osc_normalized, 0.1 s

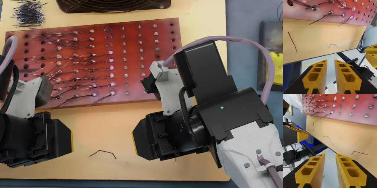R 246 -36 107, 0 59 -81, 30 -77 -56, 23. L 235 107 92, 0 -48 -88, 15 -87 48, 15. Camera 94 -89 864, 29 9 -95, 3 -100 -8

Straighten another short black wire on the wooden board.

[0.001, -0.008, 0.007, 0.080, 0.012, -0.033, 0.51, 0.002, -0.024, -0.018, 0.048, -0.025, -0.103, 0.68]
